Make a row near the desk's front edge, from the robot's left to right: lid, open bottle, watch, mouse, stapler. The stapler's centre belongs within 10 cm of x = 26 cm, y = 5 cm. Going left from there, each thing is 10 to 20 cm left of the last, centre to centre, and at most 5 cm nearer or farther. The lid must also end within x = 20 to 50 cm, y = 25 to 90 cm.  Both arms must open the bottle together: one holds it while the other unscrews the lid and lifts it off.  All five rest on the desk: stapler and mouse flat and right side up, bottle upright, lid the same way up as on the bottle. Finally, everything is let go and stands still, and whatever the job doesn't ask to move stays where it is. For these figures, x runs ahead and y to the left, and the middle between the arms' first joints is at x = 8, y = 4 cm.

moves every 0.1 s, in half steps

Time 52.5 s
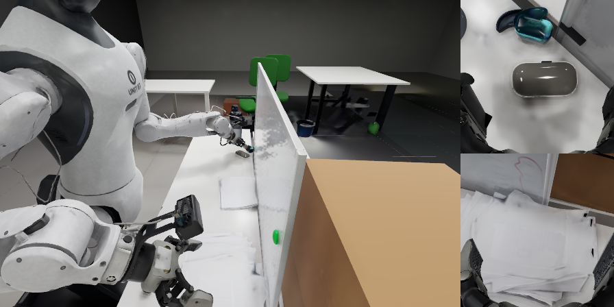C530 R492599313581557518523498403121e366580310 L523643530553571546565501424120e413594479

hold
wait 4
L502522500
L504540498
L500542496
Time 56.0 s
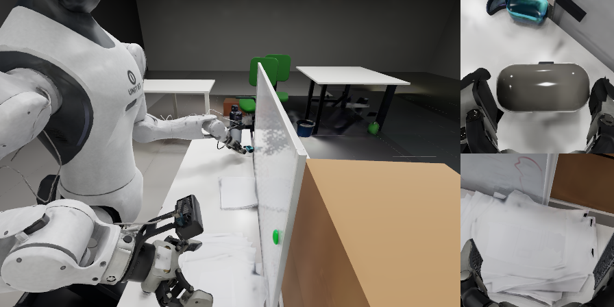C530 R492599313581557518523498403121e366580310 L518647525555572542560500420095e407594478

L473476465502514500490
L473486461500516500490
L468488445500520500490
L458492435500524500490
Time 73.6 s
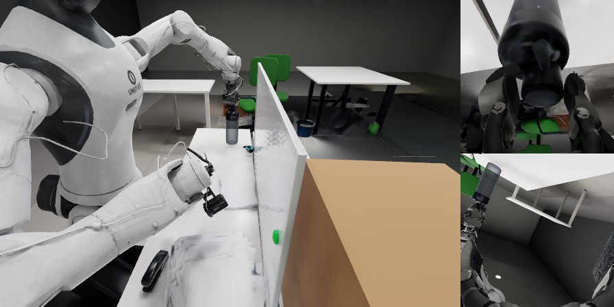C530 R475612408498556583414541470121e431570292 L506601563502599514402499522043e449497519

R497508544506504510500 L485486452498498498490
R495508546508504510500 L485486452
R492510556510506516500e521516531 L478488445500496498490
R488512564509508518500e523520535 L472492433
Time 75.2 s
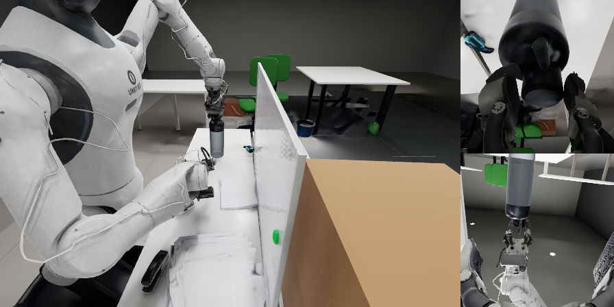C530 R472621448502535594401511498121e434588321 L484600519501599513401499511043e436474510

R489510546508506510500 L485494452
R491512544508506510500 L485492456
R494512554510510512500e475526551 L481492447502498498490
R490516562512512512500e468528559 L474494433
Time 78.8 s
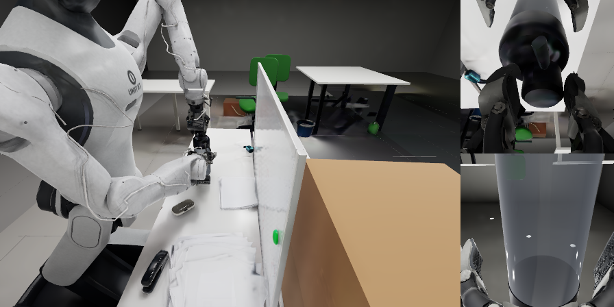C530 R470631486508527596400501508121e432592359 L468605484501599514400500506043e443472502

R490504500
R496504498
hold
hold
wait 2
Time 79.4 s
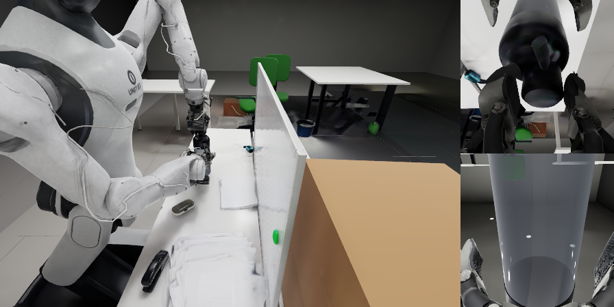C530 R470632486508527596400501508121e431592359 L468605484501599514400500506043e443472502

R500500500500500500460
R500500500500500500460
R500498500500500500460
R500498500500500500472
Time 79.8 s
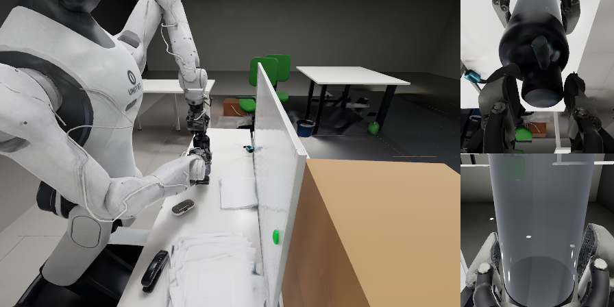C530 R470632486508527596400501508083e431592359 L468605484501599514400500506043e443472502

R500498500500500500480
R500498500500500502480
R500498500500500502480
hold
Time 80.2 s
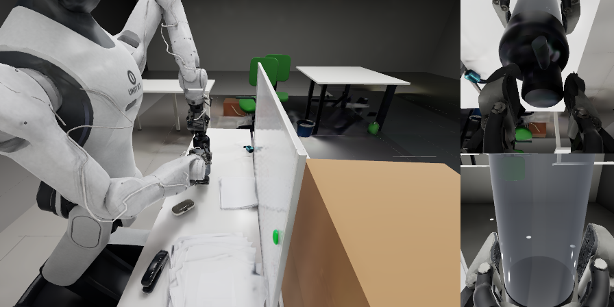C530 R469632486508527596400500508083e431592359 L468605484501599514400500506043e443472502

hold
L500500500500484500490
L498500498498468500490
L500502496500464500490
L498502496500464500490
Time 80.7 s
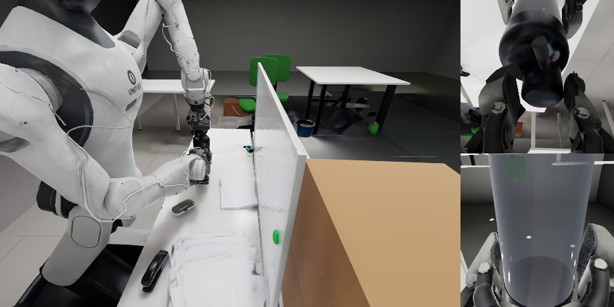C530 R469631486508527596400500508083e431592359 L468605484498599514401500484043e444472503

L498502496500466500490
L498502496500464500490
L498502496498464500490e497514520
L498502496498464500490e495516524
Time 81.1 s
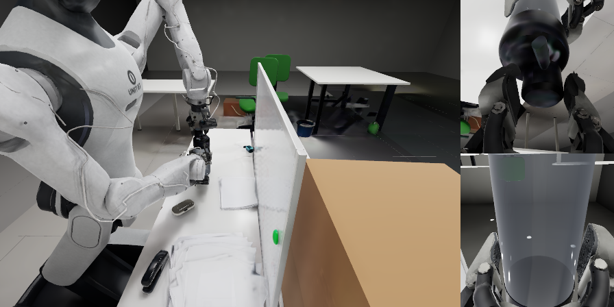C530 R469632486508527596400500508083e431592359 L468605483495599513409501459043e444474504

L498502494500462500490
L498500494500464500490
L498502494498466500490
L498502494498464500490
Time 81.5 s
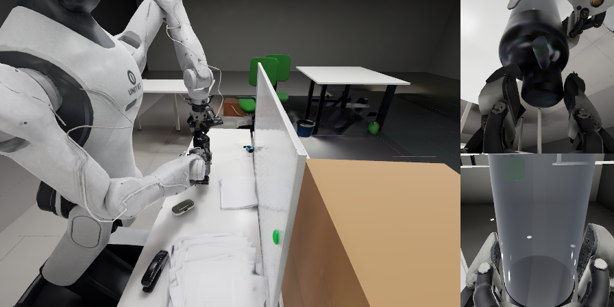C530 R469632486508527596400500508083e431592359 L469605483492599511423501436043e443476507

L498502494498462500490
L500502492498464500490
L500502492500464502490
L500500492500464502490e493520524
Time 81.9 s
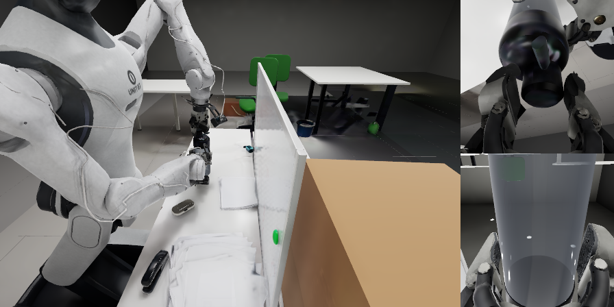C530 R469632486508527596400500508083e431592359 L469605482489599509444501417043e443477509

L500502492498464500490e489520528
L500502492498464500490
L500500492498464500490
L500502492498464500490
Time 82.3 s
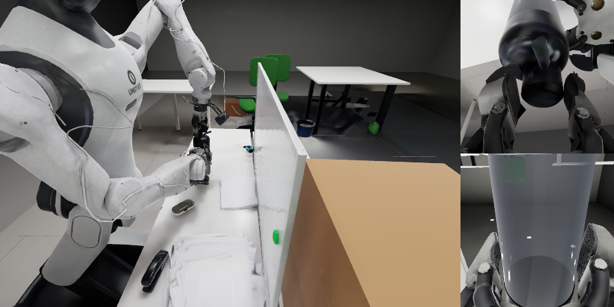C530 R469632486508527596400500508083e431592359 L470605482487599506468502405043e441480513

L500502492498464500490
L500502492498464500490
L500488494498480500490
L500474496e474496511
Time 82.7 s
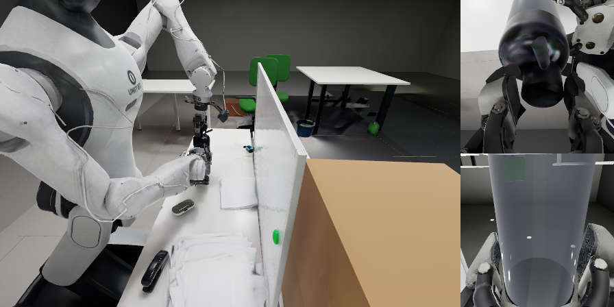C530 R469632486508527596400500508083e431592359 L470603482486599503487502401043e439481515

L498456496e462486509
L498444496
L500464498
L500490500
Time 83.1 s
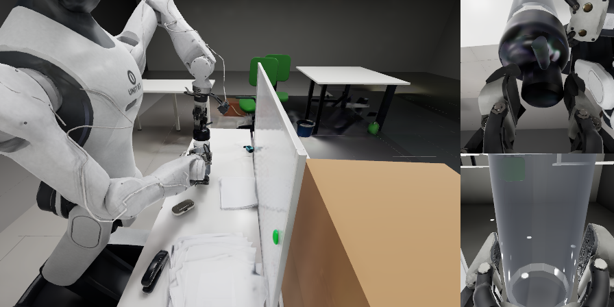C530 R469632486508527596400500508083e431592359 L471595481487599503487501401043e433479516

L494502500
L496502500
L496502500
L496502500
hold
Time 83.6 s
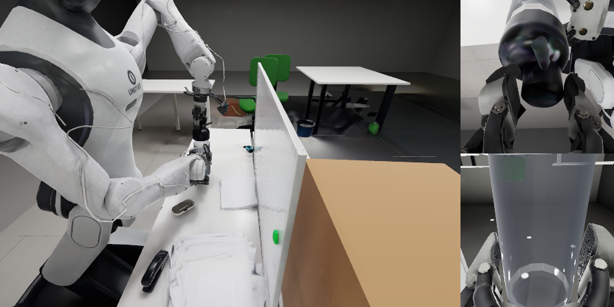C530 R469632486508527596400500508083e431592359 L470595481487599503487501401043e432478516

hold
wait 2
L503498530
L506496558
L508494562
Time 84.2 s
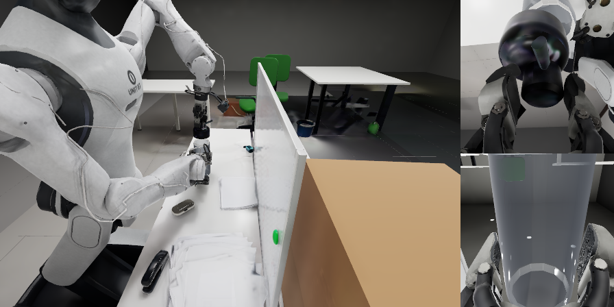C530 R469632486508527596400500508083e431592359 L470595488486599502486500401043e429478517

L508494562
L508494568
L510494572
L510502572e478510515
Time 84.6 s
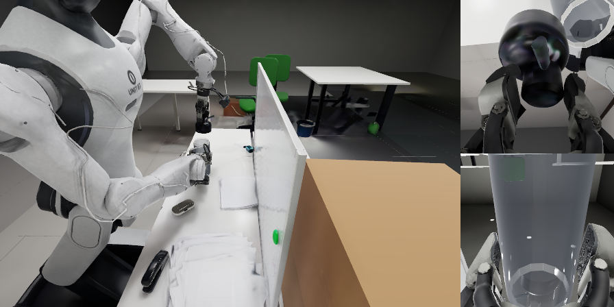C530 R469632486508527596400500508083e431592359 L471594502486599503486501401043e425478518

L510510574e483516518
L508512568
L506532556
L505554544
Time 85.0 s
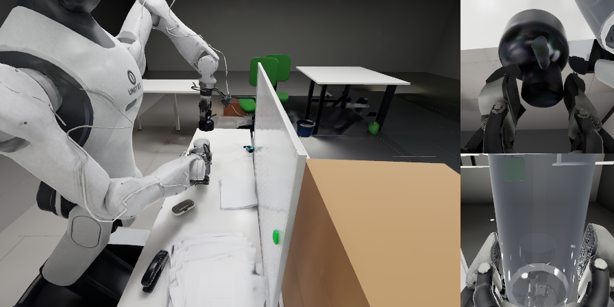C530 R469632486508527596400500508083e431592359 L473599514487599503486501401043e424482521

L499562536
L497566522
L498570510
L498572502
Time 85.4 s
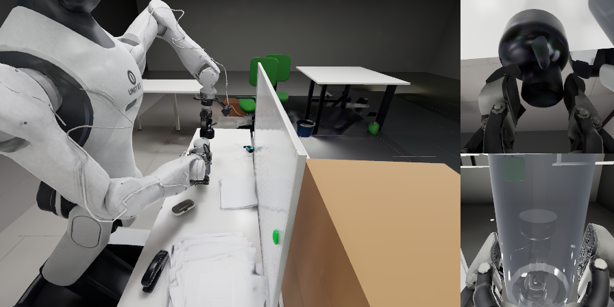C530 R469632486508527596400500508083e431592359 L473612518487599503486501401043e429491526

L500574500
L500574500
L498574500e505572524
L498574500e505572520
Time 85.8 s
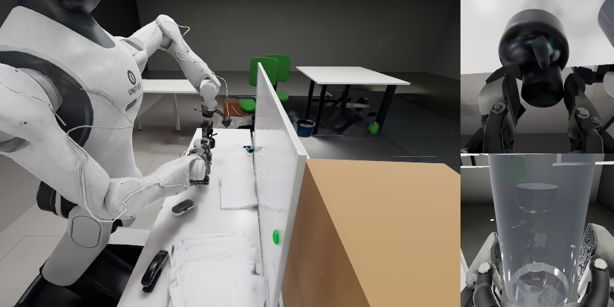C530 R469632486508527596400500508083e431592359 L473627518487599503486501401043e432504530

L498574498
L498568500
L496544502
L496536502
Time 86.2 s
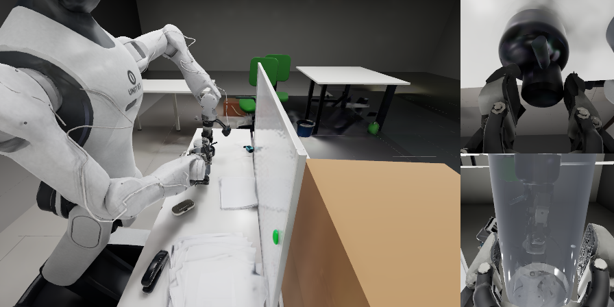C530 R469632486508527596400500508083e431592359 L473639518487599502487500401043e437511530

L502534502
L498534502
L498528502
L500522502
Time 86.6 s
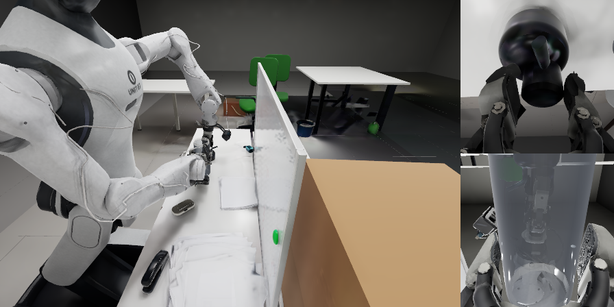C530 R469632486508527596400500508083e431592359 L473645518486599502487500401043e442514528

L502518502
L502514500
L502512500
L502512500
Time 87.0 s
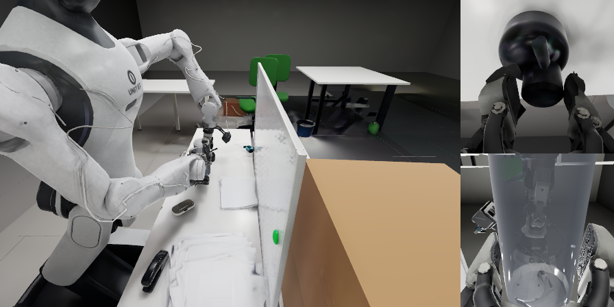C530 R469632486508527596400500508083e431592359 L473648518486599502487501401043e444515527

L502514500
L502510500
L502506500
hold
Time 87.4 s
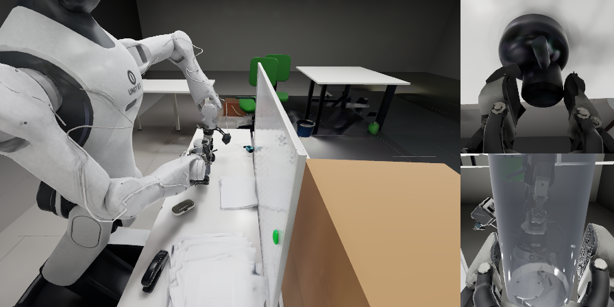C530 R469632486508527596400500508083e431592359 L473649518486599502487501401043e445516527

hold
hold
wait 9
R500498500500500500538 L504496500500500498526
R500496500500500500538 L504494500500500498526
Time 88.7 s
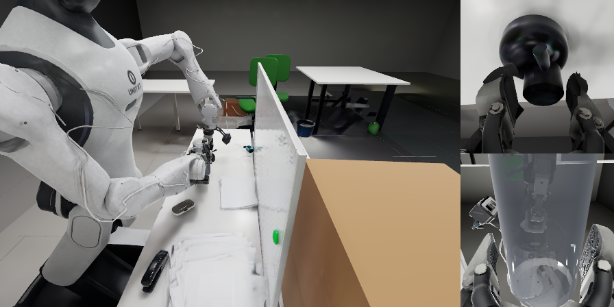C530 R469630486508526596400500508099e431592359 L473649518487599502487501401056e445516527

R500502498498500500530 L502496500500500500520
R500510496498500500511
R502510496
R500512494
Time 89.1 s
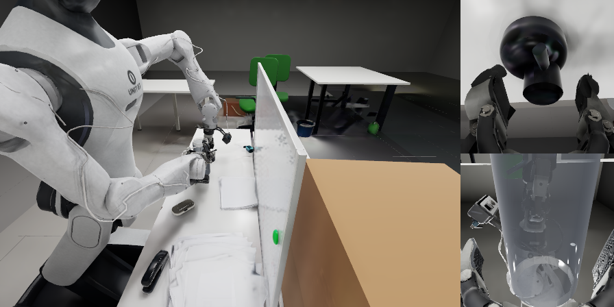C530 R470630487508526596400500508119e431592359 L474649518487599502487500401068e445516527

R500508496
R500506498
R500506498
hold
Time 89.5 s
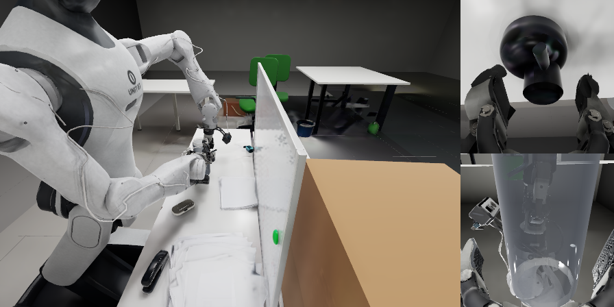C530 R470631486508527596400500508119e431592358 L473649518487599502487501401068e445516527

hold
hold
R497492470 L500482502500500500516
R496484442 L500462500500500500516
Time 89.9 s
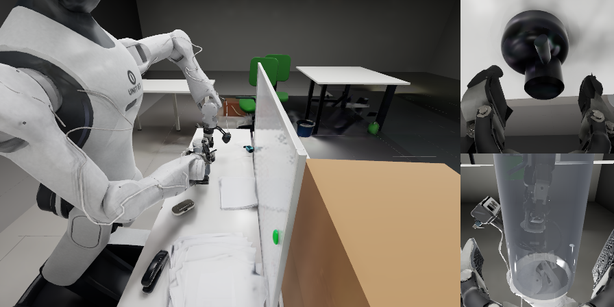C530 R469630483507527596400500508119e431593355 L473647519486599503486501401078e444515527

R497488450 L504468498498498498509
R497488452 L508466498
R494486440 L508456502
R494490426 L512450498
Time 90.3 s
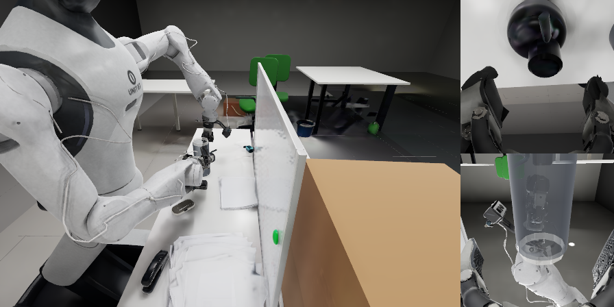C530 R468628471507527596400500508119e428595343 L473639519485599502487500401083e437512530

R495492454e475508461 L510468498
R495494456e473508465 L520472503498500492500
R492492442498502500500 L526466509500500490500
R492498426 L534460509498498488500
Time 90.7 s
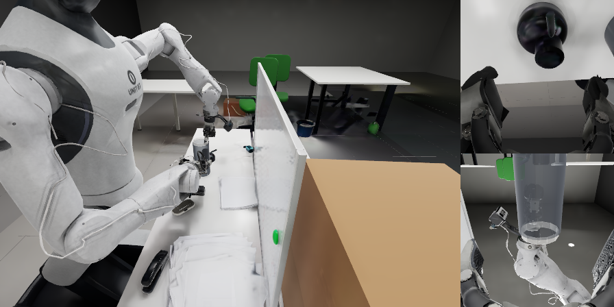C530 R467627459508528596400501508119e423596333 L477632521490599502487501401083e432510532

R495496456 L524474505498498492500e470506511
R495500456494502502500 L528486505496500490500e474512509
R490498440488502502500 L536490509496498484500
R490502426484502502500 L546486515499498480500
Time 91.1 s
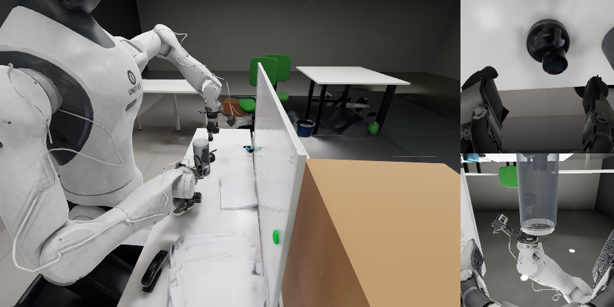C530 R465627448508535593400500509119e420595323 L483628523498600501488501401083e426511534

R493500456492502502500e477496469 L528492509498498488500
R493500456492502500500e473496471 L526496509496500488500
R488506440484502502500 L532502511496500484500
R490506428482504501500 L540502515499498482500
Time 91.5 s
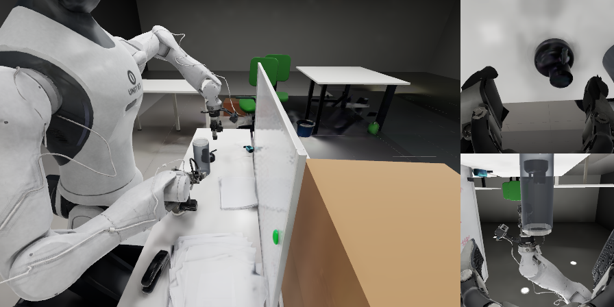C530 R463628437509544589400501510119e416592315 L489628525508600500489501401083e424513534

R493500458490502502500 L524500509498498490500
R491504456488502502500 L524502507498498488500
R490506440484504502500 L532504509496498484500
R488508428482504501500 L534508513496498484500
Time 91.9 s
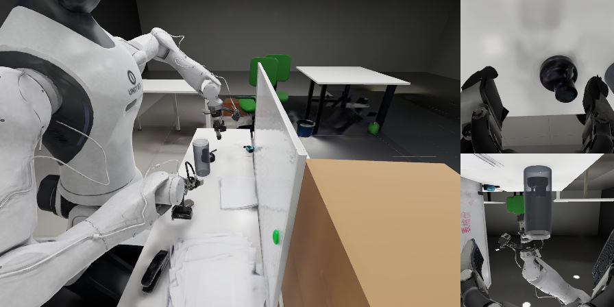C530 R461630425510553584401501512119e413589307 L494628528518598499490501401083e422515535

R491504456488502502500 L522504509498500488500
R493504456488502502500 L522506505498500488500
R490506442482502501500e477482469 L528506509498498484500
R488510428478504501500e475476463 L534508511497496482500
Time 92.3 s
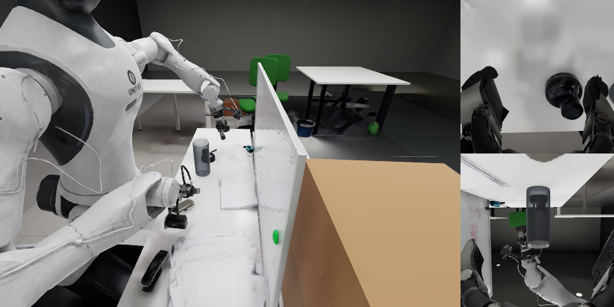C530 R459631414511563577401501513119e410585300 L500630530528596499490502400083e420520536

R489502458490504502500 L520506507498500490500
R491504456488502502500 L524504503496498488500e526478495
R488506440482502503500 L536502507497498482500e550448491
R488508428478504503500 L540506517499498478500e560442490
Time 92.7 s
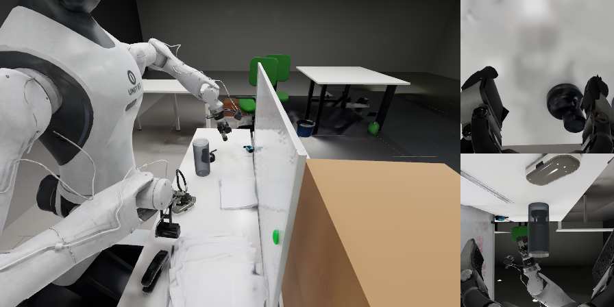C530 R456633403511572569401501514119e407580294 L503632531534594497491500400083e417525536

R493504456486502502500 L536500517499498482500e556444490
R493504458488502502500 L538500517499498480500e564442488
R488506442482504503500 L545502519499498478500e572440486
R486510428478504503500 L549504519499498476500e583442482
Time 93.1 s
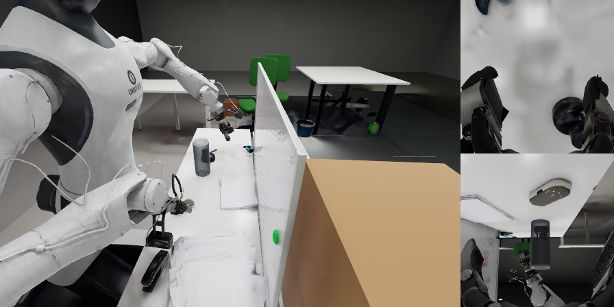C530 R454634391510580559401501516119e406575289 L507633534542591497493500400083e419525536

R491502458488502502500 L542502513499500480500e581442482
R493504456486502502500 L546500513499500480500e589442481
R488506440482502503500e485474480 L550500517499500476500e595444477
R486508428480504503500e481466475 L555500524501498474500e599450475
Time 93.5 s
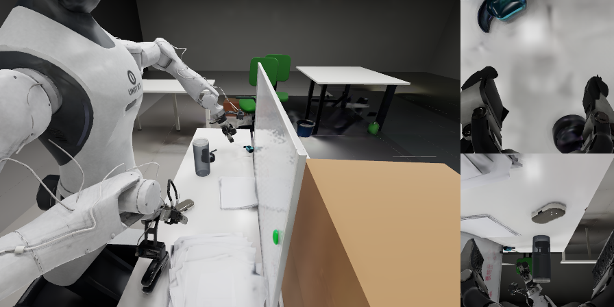C530 R452636380510587549402501517119e404569284 L512636533551586494493497400083e424524535

R491504456488502502500 L543494527505500480500e585452476
R491506456488502502500 L543488545509498480500e573464476
R488508440484502504500 L545490549507498478500e557484480
R484510428480504503500 L537504527503500482500
